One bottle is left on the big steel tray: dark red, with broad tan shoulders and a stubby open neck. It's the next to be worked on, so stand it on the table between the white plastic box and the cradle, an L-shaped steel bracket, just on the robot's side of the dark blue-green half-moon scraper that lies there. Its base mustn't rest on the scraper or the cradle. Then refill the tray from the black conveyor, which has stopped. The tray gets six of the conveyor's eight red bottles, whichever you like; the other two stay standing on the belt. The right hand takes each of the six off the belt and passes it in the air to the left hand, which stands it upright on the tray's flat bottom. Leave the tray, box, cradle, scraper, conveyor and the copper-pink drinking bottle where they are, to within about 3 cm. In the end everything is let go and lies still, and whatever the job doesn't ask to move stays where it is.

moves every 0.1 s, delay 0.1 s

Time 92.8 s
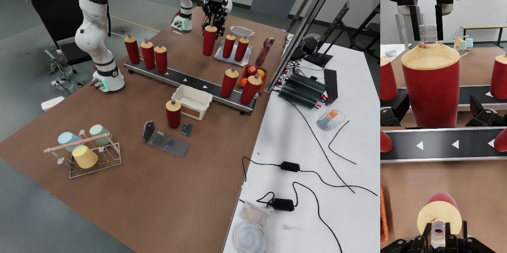C554 R536605521500600500409499542023e424541479 L535627525458528414411502545089e526541672

R499501498 L500496480499497504500
R499501498 L500496481499497504500
L499497481499497504500
L499497481499497504500
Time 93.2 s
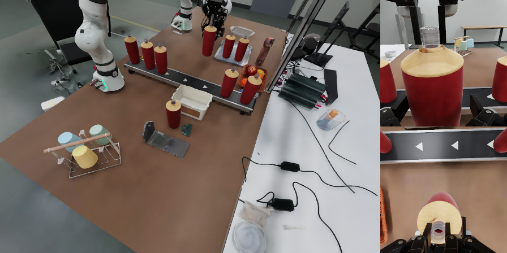C554 R535605521499600500409499542023e423540479 L534627521458528414410502545089e526542670

L500497482498497504500
R502500501 L501497485498497504500
R503500501 L502497487498497504500
R503500501 L503497489499497504500
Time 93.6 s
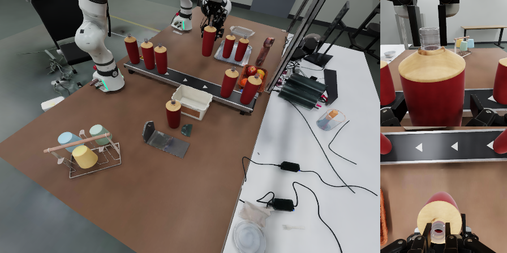C554 R535606520499600500409499542023e423540479 L533627519458528414410502544089e526543669

R503500501 L503496490499497503500
R502500502 L503496490499497503500
R502500502 L502496491498497504500
L502497492499498504500
